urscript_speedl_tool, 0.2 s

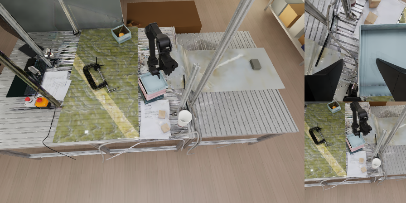R 79 831 619, 8 97 -23, -91 -2 -40, 66. Camera 1084, 0 89 45, 100 0 0

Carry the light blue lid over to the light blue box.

speedl(in_tool([-0.020, -0.007, 0.058, 0.04, -0.11, -0.03]), a=5)
rq_move(60)
